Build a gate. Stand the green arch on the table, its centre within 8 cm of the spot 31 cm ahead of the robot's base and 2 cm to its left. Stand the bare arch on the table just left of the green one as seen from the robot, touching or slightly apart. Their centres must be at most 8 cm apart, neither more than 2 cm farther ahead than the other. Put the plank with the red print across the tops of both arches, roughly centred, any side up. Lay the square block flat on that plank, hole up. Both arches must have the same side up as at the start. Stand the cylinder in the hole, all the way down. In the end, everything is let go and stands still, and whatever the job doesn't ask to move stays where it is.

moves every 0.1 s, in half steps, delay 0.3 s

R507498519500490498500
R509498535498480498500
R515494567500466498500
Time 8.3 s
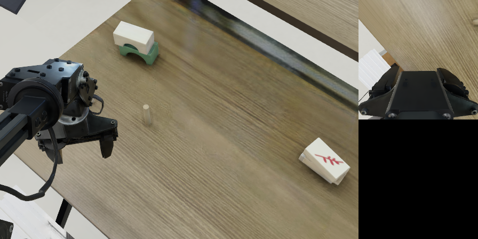C559 R468631322492600500402492481051

R520496585498456498500
R526496600498452498500
R528498602498452496500
R528498606498452496500
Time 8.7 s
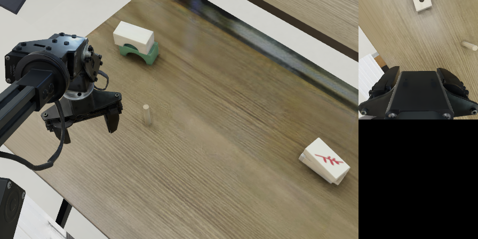C559 R470629332493600501407494465051

R526498608498450498500
R526498608498450498500
R528502606500452496500
R523510593500458496500
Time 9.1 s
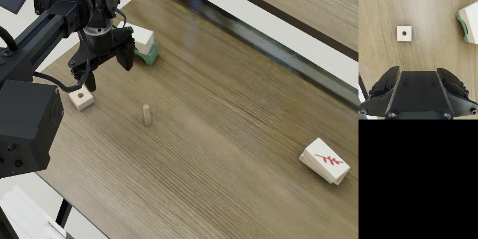C559 R475625356496600501428498431051

R520516577498464498500
R512528551498474498500
R506538532500486500500
R501528514498492500500
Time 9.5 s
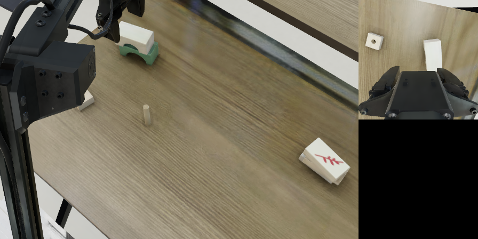C559 R478623373499600502449501414051

R500516504
R500512500
R498510500
R498512500
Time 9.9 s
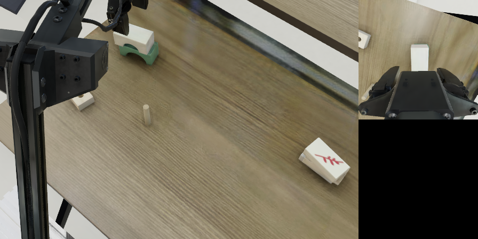C559 R480626378500600501457501410051

R498510500
R498510500
R500506500
hold
hold
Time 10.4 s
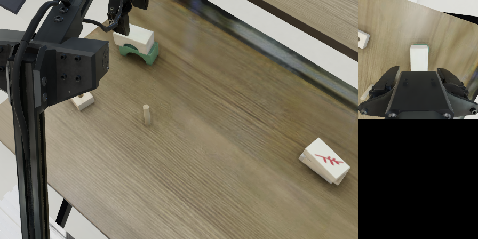C559 R480627378499600500457500410051

hold
R499528490496500500500
R499558482492500501500
R501562486494500500500
R501554492
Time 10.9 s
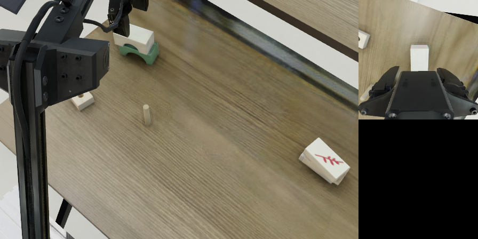C559 R480628379500600501458500409051

R502530500500500500500
R502514504502500500500
R502508504502500500460
R502504500500500500460
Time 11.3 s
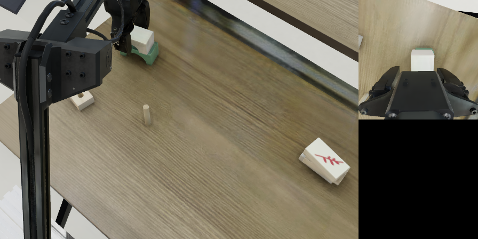C559 R479638378499600499458499409051

R502502498500502500463
R500502500500500500472
R502502498500500500471
R502500498500502500471
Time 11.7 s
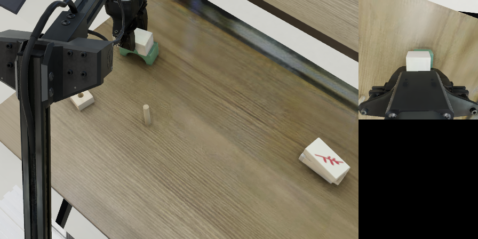C559 R480639378499600500458499409030

R505474492500504500490
R513450483500508500490
R541454455502518500490
R567462429506526502490
R583482407502532502490
R591498401500532500490
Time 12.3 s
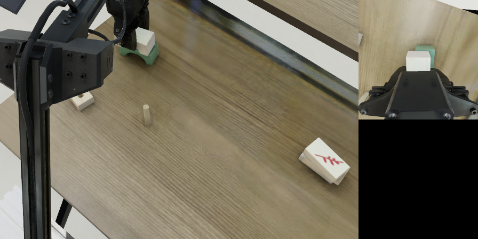C559 R482635374499600499455498411030

R570528415500526502490
R553550432500522502490
R523552462498512502490
R507548485
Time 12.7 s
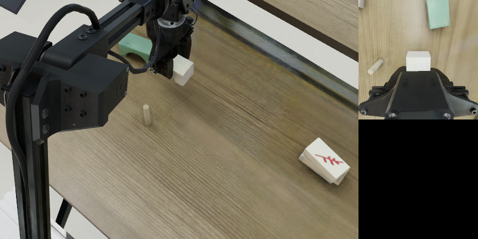C559 R498635359500600499439499421030

R498526498
R494514496
R494500500
R496498502
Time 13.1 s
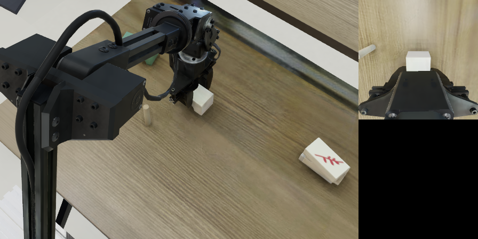C559 R504644352500600500433500426030

R496498502
R496498500
hold
hold
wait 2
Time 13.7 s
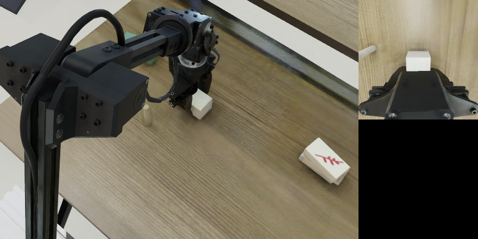C559 R504644352499600500433499426030

hold
R498506500
R496514500
R498512500
R498510498
R498508498498500500514
R500504500500500500511
R498502500500500502509
R498504498
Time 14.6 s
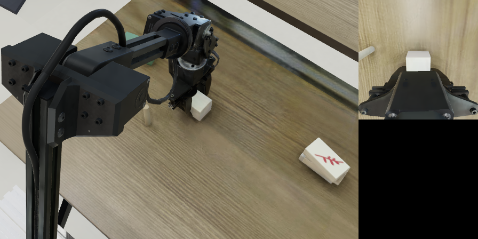C559 R504646352499600500433500426030

hold
hold
R497474508500498498512
R491446517502496496512
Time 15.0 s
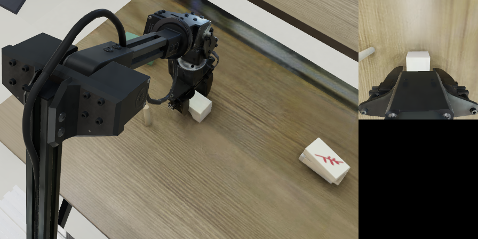C559 R504646352499600500433499426040

R469444542502488496506
R447444572502480496500
R427458592502472498500
R419468600502470498500
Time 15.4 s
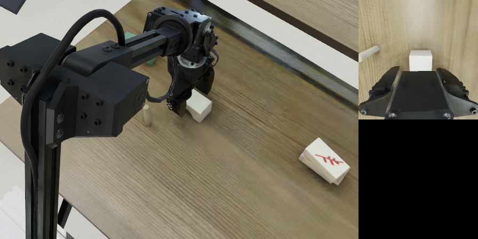C559 R503641354498600499434498425051

R428488586500476498500
R437496573500480498500
R458508549502486498500
R476522532502492498500
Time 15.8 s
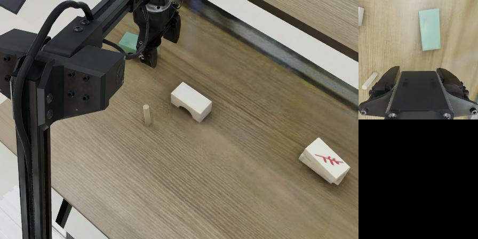C559 R489634370499600501447500415051

R491516515
R497504508
R500496504
R498494504
